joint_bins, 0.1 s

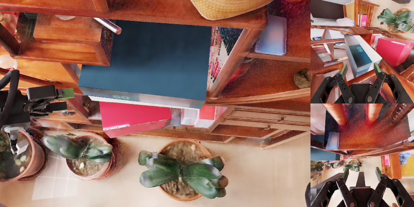R joints -4 -62 -7 -161 -2 127 -6, 350 -361 790, 47 0 -88, 1 -100 1, 91. L joints 61 -6 -41 -163 -82 110 -110, 359 217 548, 31 -85 -43, -14 41 -90, 90. Camera 164 -16 1291, 27 2 -96, 9 -100 0

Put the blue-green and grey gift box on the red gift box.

128 128 128 128 128 128 128 255 129 128 127 128 128 128 128 255
